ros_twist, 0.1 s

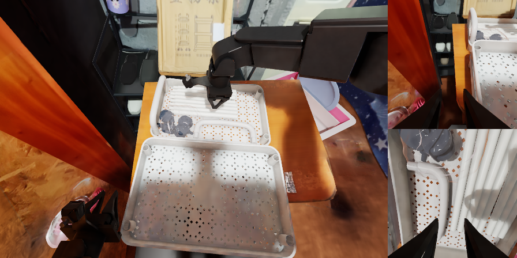R 585 -50 104, -5 4 -100, 100 5 -5, 34. L 287 227 111, 91 0 -41, 0 -100 -1, 29. Base. Camera 216 24 558, 50 -1 -86, 0 -100 1

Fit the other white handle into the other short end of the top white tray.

right_twist: {linear: {x: -0.004, y: -0.064, z: -0.015}, angular: {x: -0.44, y: 0.43, z: -0.34}}
right_gripper: {position: 0.035}
left_twist: {linear: {x: 0.000, y: 0.000, z: 0.000}, angular: {x: 0.00, y: 0.00, z: 0.00}}
left_gripper: {position: 0.030}
cmd_vel: {linear: {x: 0.000, y: 0.000}, angular: {z: 0.00}}
